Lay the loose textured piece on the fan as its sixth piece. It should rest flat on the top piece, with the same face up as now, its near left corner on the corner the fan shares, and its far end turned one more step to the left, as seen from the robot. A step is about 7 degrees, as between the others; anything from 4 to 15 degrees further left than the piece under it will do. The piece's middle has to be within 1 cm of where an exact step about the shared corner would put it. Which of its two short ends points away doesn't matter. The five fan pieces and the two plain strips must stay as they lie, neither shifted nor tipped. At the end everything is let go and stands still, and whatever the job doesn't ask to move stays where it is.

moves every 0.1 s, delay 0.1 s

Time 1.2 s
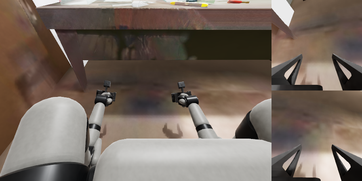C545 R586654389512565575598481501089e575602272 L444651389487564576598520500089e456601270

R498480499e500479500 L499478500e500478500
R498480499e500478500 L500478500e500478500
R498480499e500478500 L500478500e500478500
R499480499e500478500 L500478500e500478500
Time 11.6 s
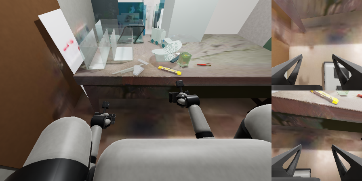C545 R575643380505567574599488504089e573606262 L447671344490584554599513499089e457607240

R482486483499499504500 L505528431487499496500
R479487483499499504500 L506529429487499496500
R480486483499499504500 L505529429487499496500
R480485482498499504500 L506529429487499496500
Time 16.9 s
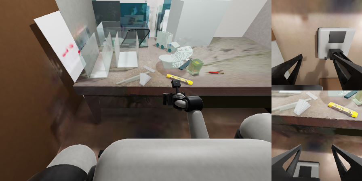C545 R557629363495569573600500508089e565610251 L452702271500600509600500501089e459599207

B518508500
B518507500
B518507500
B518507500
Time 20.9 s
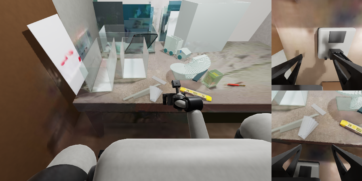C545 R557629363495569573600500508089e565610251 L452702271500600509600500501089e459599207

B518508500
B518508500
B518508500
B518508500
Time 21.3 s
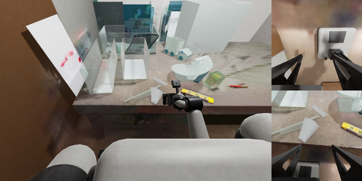C545 R557629363495569573600500508089e565610251 L452702271500600509600500501089e459599207

B518508500
B518508500
B518507500
B518507500
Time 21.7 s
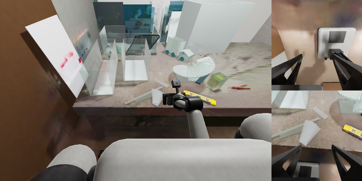C545 R557629363495569573600500508089e565610251 L452702271500600509600500501089e459599207

B517507500
B517508500
B517508500
B518508500
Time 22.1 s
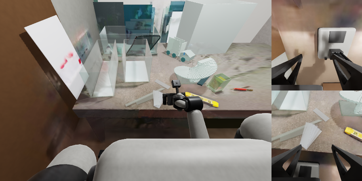C545 R557629363495569573600500508089e565610251 L452702271500600509600500501089e459599207

B518508500
B518508500
B518508500
B518507500
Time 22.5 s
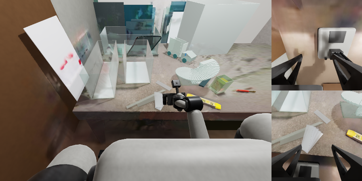C545 R557629363495569573600500508089e565610251 L452702271500600509600500501089e459599207

B518507500
B518507500
B518508500
B518508500
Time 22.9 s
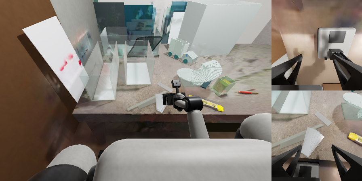C545 R557629363495569573600500508089e565610251 L452702271500600509600500501089e459599207

B518508500
B518508500
B517508500
B517508500
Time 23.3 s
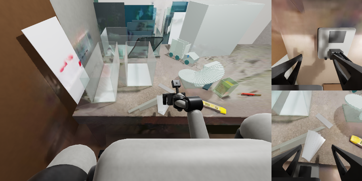C545 R557629363495569573600500508089e565610251 L452702271500600509600500501089e459599207

B517507500
B518507500
B518507500
B518508500
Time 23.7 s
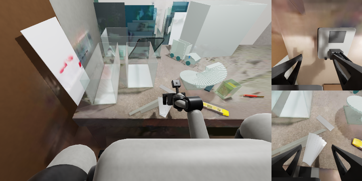C545 R557629363495569573600500508089e565610251 L452702271500600509600500501089e459599207

B518508500
B518508500
B518508500
B518508500
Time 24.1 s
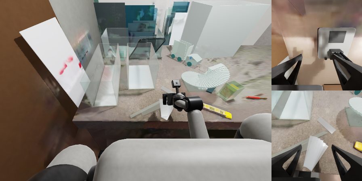C545 R557629363495569573600500508089e565610251 L452702271500600509600500501089e459599207

B518508500
B513505500
B508503500
hold
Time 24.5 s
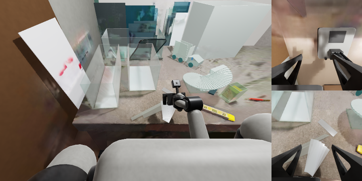C545 R557629363495569573600500508089e565610250 L452702271500600509600500501089e459599207

hold
hold
hold
R502502505498496500475
R505504509498492500475
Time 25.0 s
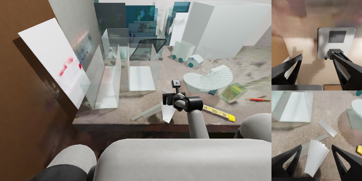C545 R556629363494569572600500508083e566609251 L452702271500600509600500501089e459599207

R510508517497486499488
R512512521496483498500
R515511525496481497500
R515509526496480497500
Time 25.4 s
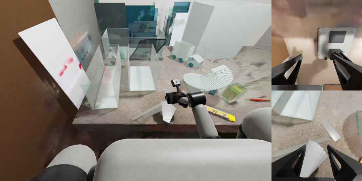C545 R559633369481573566596500528063e578605258 L452702271500600509600500501089e459599207

R517510526496480497500
R517510526496480497500
R515512527495480497500
R518512529496480497500
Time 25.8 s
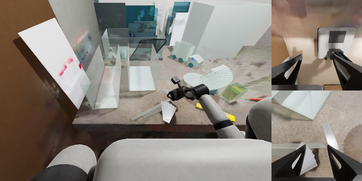C545 R564639379466577554585500553063e592593271 L452702271500600509600500501089e459599207

R518511533497484497500
R516513535498488497500
R506510530499492499500
R497506523500495501500
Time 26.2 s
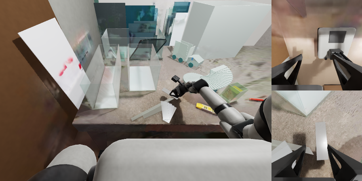C545 R572647391460581542572500569063e593582285 L452702271500600509600500501089e459599207

R497503516
R498503511
R500500506
R500497503
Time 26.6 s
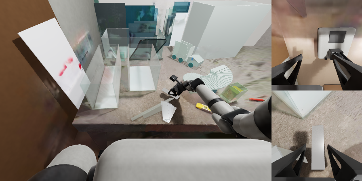C545 R570650396458581541570501571063e588579292 L452702271500600509600500501089e459599207

R500497502
R501498501
R501498501
R501498500
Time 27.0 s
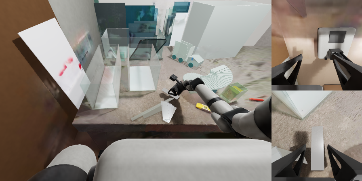C545 R570650397458581541570501572063e587579293 L452702271500600509600500501089e459599207

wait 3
R500503500
R499507501500499499500
R499510501
R497509502
